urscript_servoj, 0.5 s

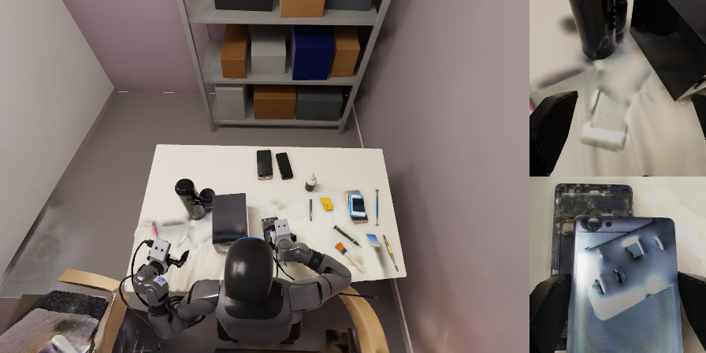R joints -34 -45 48 -29 90 30 -65, 253 -81 35, 60 12 -79, 20 -98 0, 70. L joints 17 40 73 -50 -11 76 -82, 161 276 171, 75 -29 -59, -35 -94 2, 82. Camera -111 -33 1180, 48 1 -88, 2 -100 0
servoj([-0.6002, -0.7787, 0.8456, -0.5028, 1.5746, 0.5296, -1.1400]) # right
rq_move(36) # right
servoj([0.2919, 0.6933, 1.2791, -0.8747, -0.1875, 1.3316, -1.4250]) # left
rq_move(0) # left

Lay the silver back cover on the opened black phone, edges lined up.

servoj([-0.6711, -0.7044, 0.8562, -0.4063, 1.5807, 0.5476, -1.1384]) # right
rq_move(163) # right
